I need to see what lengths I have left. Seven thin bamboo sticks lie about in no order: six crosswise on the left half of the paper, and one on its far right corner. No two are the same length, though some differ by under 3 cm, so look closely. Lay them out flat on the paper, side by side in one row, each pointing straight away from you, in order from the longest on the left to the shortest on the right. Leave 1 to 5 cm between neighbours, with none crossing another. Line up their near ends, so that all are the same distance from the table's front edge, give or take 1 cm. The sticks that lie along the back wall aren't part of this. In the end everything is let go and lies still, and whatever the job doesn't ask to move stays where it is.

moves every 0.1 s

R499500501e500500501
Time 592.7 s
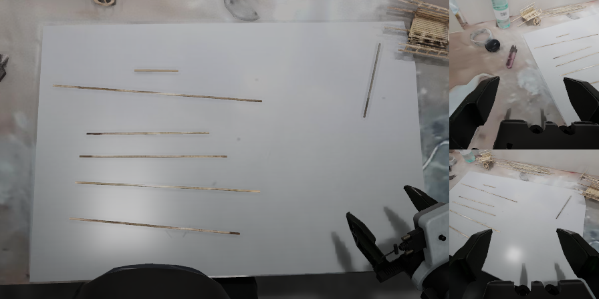C580 R572669260462558573591510539082e574665197 L436672257531556576593496464082e439670196

R497502503500499502500e500502503
R495503507501497504500e500503506
R492505512501495506500e500505509
R488507516501493507500e500506513
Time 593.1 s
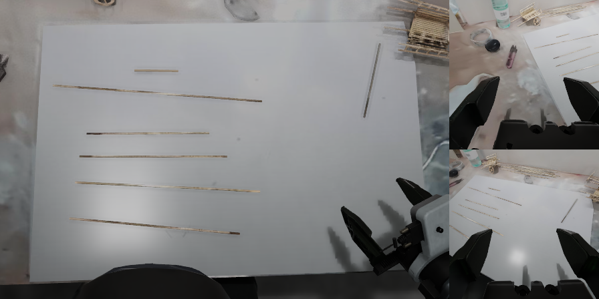C580 R569670262456554571589515543082e573667200 L436672257531556576593496464082e439670196

R483509519501491509500e499508516
R478510522501489510500e498509519
R474512525501488510500e498509522
R469513527501486510500e497508524
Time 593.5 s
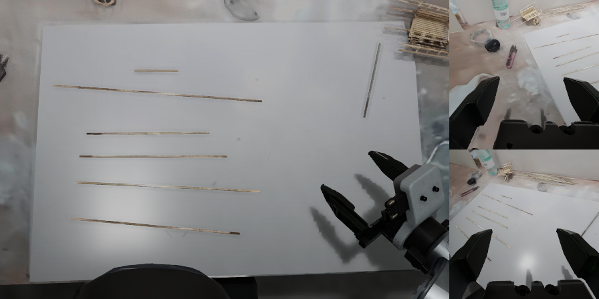C580 R562674271442547566581524554082e573670207 L436672257531556576593496464082e439670196

R463513528501485511500e496508527
R457513529500483510500e495507530
R452514528499482509500e494505532
R449514526499481507500e493503533
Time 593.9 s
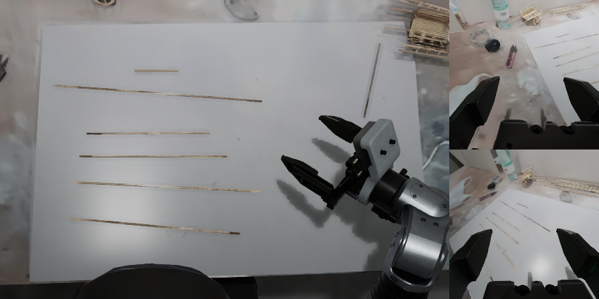C580 R547678282425539553565533568082e571672218 L436672257531556576593496464082e439670196

R445514523499480506500e492502534
R442514520499479504500e490499535
R441515516499479501500e489497535
R442516512499480499500e488495535
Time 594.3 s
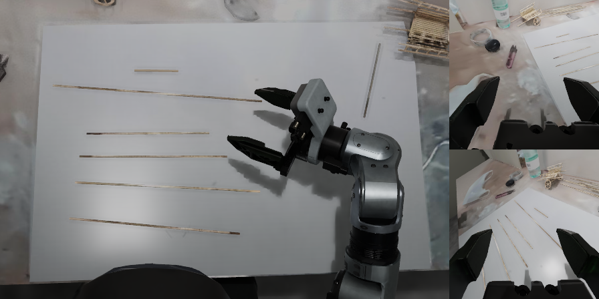C580 R528684289413536533546537581082e567672230 L436672257531556576593496464082e439670196

R444517509499480496500e487492534
R447518507500481493500e487489534
R452520504502482491500e486488532
R458521502503483489500e486487529
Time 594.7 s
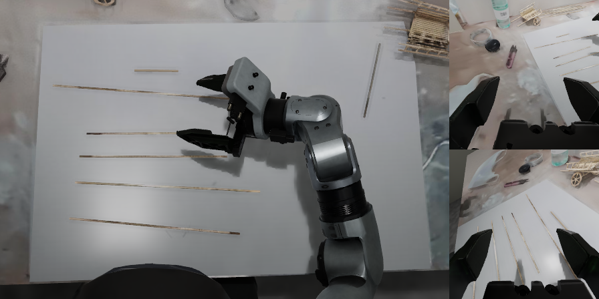C580 R511691292412545514531534589082e563668242 L436672257531556576593496464082e439670196

R465520503504485488500e485485528
R473519504505487486500e485483526
R480518506506488485500e486483523
R486516508508489485500e486482521
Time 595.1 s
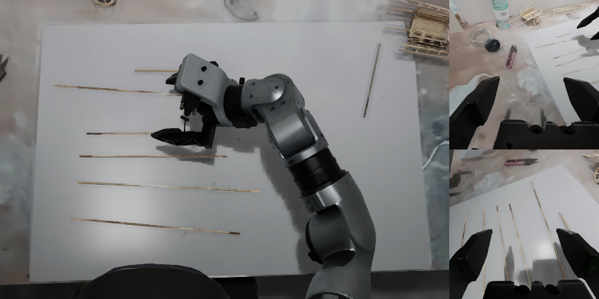C580 R503699294420560503522524595082e558663251 L436672257531556576593496464082e439670196

R492514511509491486500e487482519
R497511512509493486500e488483516
R499508514509494487500e488484514
R501504515509495488500e489485512
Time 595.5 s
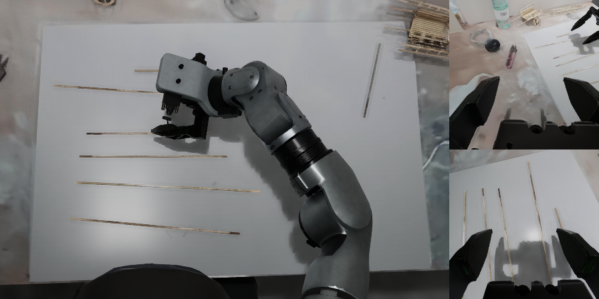C580 R503704297432573502517512598082e554657256 L436672257531556576593496464082e439670196

R502501515509496490500e490486510
R502498514508496492500e492488508
R500496512506497495500e493490507
R499494510505498497500e495493505
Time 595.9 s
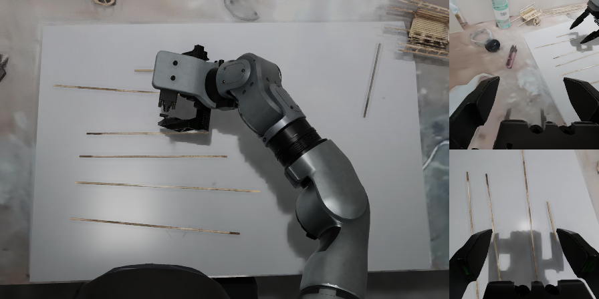C580 R505706300440580505514505599082e552654258 L436672257531556576593496464082e439670196

R497493507504499500500e497495503
R495491506503499501500
R495490506503499501500
R495490506
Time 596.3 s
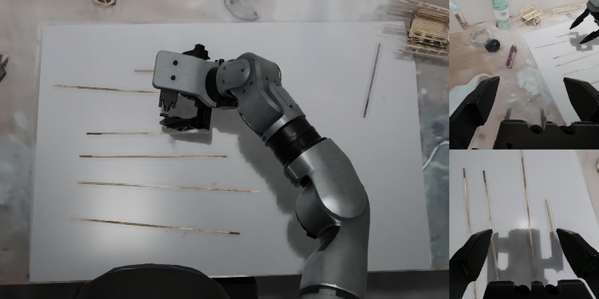C580 R505706301441580505514503599082e552654258 L436672257531556576593496464082e439670196

R495491505
R496493504
R497495502
R498497501
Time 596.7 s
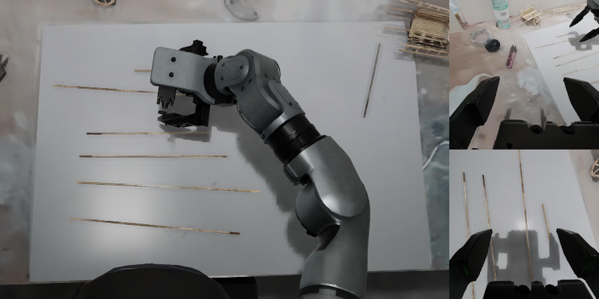C580 R504705301440580506513502599082e551653259 L436672257531556576593496464082e439670196

R498498501
hold
hold
hold
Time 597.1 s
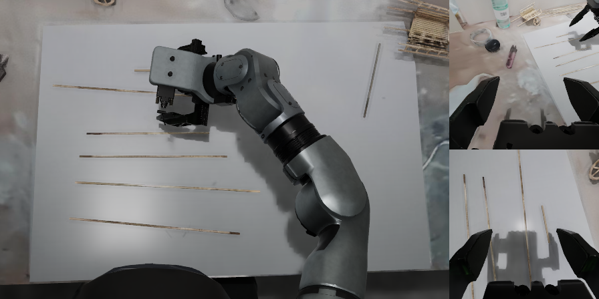C580 R504704302440580507513502599082e551653259 L436672257531556576593496464082e439670196

hold
hold
R500504500500500500460
R500508501500500500460
R500512501500500500460
